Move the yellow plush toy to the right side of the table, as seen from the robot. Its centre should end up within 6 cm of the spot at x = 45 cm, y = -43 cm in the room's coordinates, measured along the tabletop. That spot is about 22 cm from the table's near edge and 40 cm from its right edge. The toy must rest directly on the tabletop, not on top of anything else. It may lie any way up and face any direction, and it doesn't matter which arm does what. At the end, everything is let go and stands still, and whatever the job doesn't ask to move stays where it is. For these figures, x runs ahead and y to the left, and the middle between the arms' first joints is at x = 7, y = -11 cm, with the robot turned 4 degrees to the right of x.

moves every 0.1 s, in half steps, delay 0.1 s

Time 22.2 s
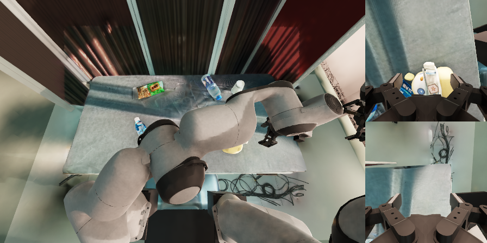C567 R656642298502600499497499400085e568553220 L595679304486599505466500406085e491595265

done
